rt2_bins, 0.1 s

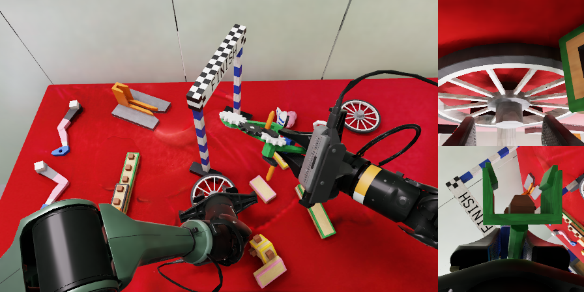R 287 -100 254, 68 66 -31, -57 21 -79, 24. L 287 30 38, 70 17 -69, -24 97 0, 44. Camera 13 -3 693, 52 3 -85, -1 -100 -4

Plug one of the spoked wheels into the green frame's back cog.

0 128 128 128 128 128 128 255 128 128 128 128 128 128 147
